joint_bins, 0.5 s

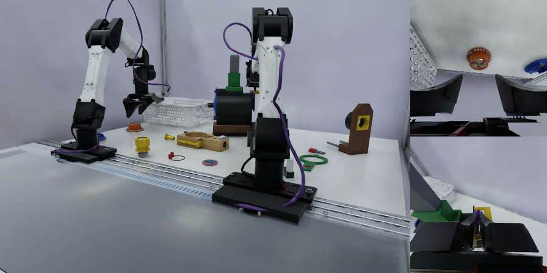R joints 24 115 76 38 -1 0, 547 -51 217, 91 42 -2, 42 -91 0, 8. L joints 14 114 89 -64 0 95, 358 434 78, 1 1 -100, -99 -16 -2, 86. Camera -598 -497 284, 83 50 -23, 51 -86 0

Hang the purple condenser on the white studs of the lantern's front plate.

127 131 127 129 128 126 0 128 128 128 128 128 128 255
